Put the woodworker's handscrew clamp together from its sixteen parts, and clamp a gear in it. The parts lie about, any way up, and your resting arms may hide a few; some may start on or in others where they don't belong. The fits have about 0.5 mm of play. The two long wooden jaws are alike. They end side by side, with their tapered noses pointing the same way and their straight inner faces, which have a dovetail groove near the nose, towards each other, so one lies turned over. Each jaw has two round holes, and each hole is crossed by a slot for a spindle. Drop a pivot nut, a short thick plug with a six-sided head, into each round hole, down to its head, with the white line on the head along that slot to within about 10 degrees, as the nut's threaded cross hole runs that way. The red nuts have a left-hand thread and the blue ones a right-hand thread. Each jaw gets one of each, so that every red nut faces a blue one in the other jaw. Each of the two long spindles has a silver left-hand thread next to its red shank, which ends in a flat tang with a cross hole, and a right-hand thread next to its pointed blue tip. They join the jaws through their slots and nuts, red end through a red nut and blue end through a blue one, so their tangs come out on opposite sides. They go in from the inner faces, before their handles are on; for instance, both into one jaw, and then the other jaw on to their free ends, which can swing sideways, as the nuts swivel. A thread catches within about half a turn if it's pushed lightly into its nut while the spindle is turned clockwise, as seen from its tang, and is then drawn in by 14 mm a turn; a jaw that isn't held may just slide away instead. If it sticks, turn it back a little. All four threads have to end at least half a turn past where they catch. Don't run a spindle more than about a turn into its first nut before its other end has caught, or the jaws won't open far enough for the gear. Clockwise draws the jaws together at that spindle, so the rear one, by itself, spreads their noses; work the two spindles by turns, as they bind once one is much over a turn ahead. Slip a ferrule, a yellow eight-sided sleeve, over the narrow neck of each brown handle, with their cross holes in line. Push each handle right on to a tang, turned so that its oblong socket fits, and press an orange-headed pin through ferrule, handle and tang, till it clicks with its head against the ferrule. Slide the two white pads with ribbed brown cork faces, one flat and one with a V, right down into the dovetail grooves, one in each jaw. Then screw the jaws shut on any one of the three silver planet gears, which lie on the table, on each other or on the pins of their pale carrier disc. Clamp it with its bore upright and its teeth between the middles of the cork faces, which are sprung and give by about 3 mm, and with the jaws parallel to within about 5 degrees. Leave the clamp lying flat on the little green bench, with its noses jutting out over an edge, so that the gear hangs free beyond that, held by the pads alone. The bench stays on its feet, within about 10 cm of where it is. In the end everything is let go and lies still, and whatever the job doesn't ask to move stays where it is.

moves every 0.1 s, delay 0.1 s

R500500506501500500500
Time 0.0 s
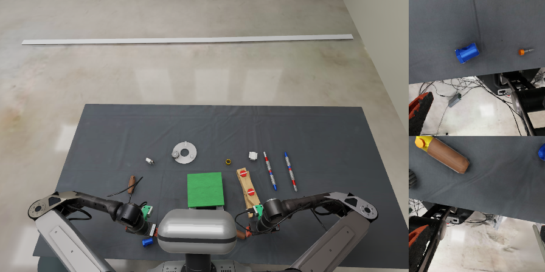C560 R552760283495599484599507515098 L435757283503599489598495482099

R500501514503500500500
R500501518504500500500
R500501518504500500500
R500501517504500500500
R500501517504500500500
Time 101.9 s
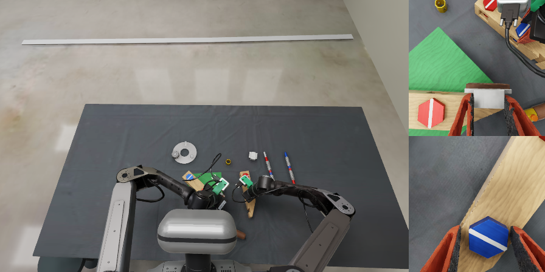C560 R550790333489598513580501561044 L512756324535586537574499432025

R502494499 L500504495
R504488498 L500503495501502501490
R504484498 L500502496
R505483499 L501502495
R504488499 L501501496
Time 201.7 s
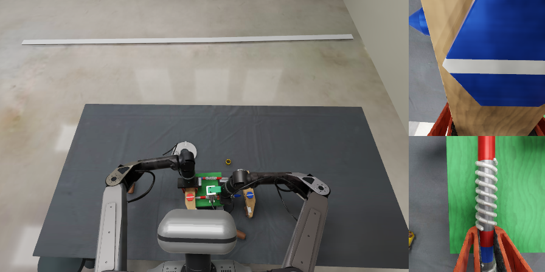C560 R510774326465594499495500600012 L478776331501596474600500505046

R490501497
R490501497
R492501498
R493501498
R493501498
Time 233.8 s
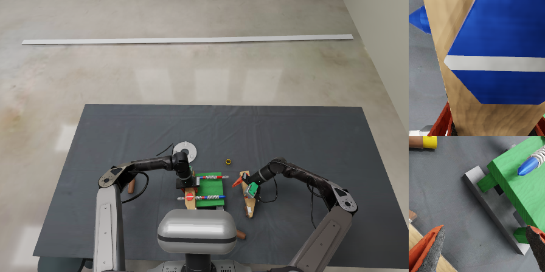C560 R536773333438573472426457552072 L479776332513596475599488505046

R505503506510488489500 L496500500
R505503506511488490500 L496501500
R505503506511488490500 L497500500
R506503505510488490500 L497500500
R501501503506492494500 L497500500
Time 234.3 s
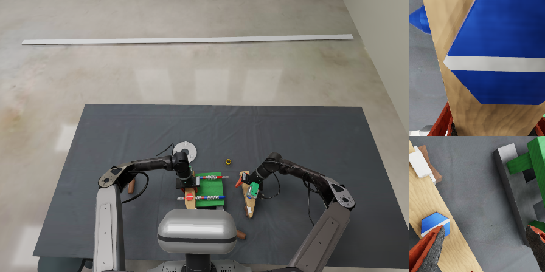C560 R542776336459588476410467530072 L479776331513596475599488504046

R500501503506493495500 L497500500
R503503504508492493500 L498500500
R502502503507492493500
R501501502506492494500
R501502503506492494500
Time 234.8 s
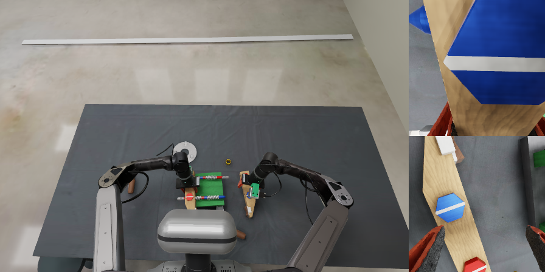C560 R545777338473595482404476515072 L479776331513596475599488504046

R501502503506493495500
R500502502505494496500
R500502501504495496500
R500502501504495496500
R499503501504495496500
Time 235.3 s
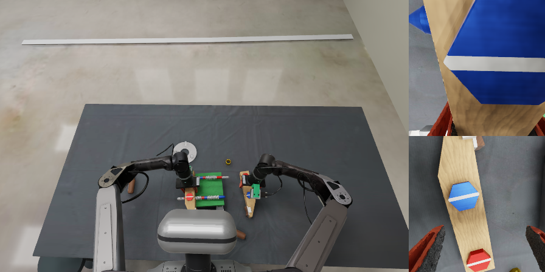C560 R548778339483598488401484504072 L479776331513596475599488504046

R499503500504495497500
R499503500503495497500
R499502499502496497500
R498502499502497498500
R497502499502497498500
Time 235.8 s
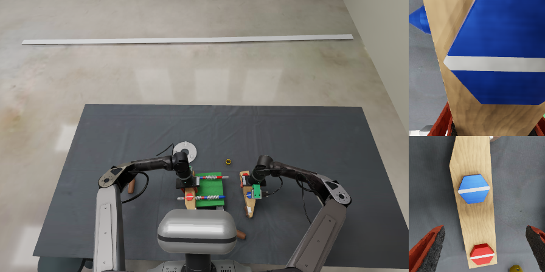C560 R549778340490599493401490498072 L479776331512596475599488504046

R498503500502497498500
R498503500502497498500
R498503499502497498500
R498502499502496498500
R498502499502496498500
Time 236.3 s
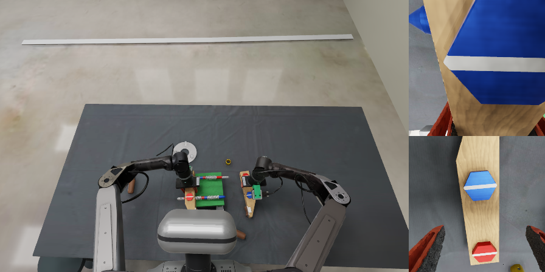C560 R550779341494600496400494494072 L479776331512596475599488504046

R498502499502497498500
R498503499502497498500
R498503500502497498500
R498503500502497498500
R497502499501497499500
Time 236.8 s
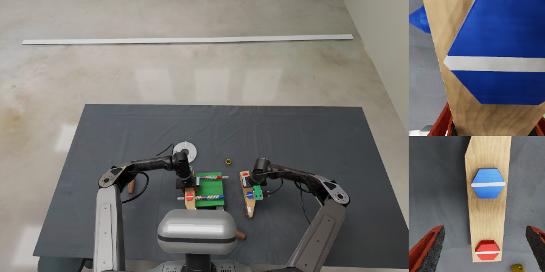C560 R551779342498600500400498490072 L479776331512596475599488504046

R496502498
R496502498
R496501498
R496501498
R497501499
hold
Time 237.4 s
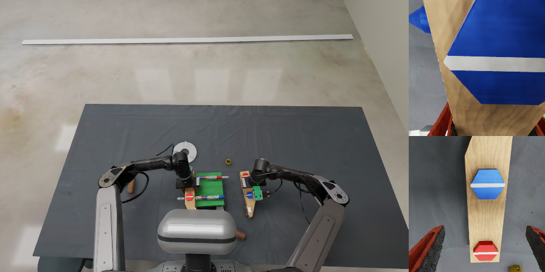C560 R551779341499600500401499488072 L479776331512596475599488504046

hold
hold
hold
R500506501500500499490
R499512502500500499490
R498516501499500499494
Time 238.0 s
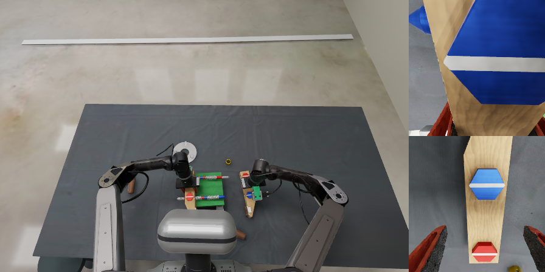C560 R550781342499600501401499487066 L479776331512596475599488504046

R499512501
R499511500
R499513501
R499516500
R498515500
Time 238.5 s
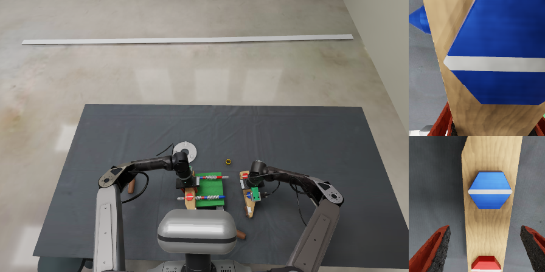C560 R550787342501600500401501487063 L479776331512596475599488504046

R499515500
R499515500
R500516500
R499514500
R499513500
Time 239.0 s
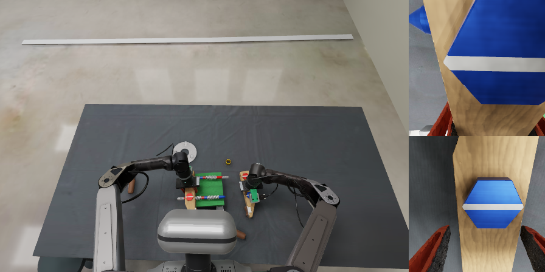C560 R550794342501600500401501487063 L479776331512596475599488504046

R499512500
R500508499
R500504500
R500501501500501500460
R500500502500501500460
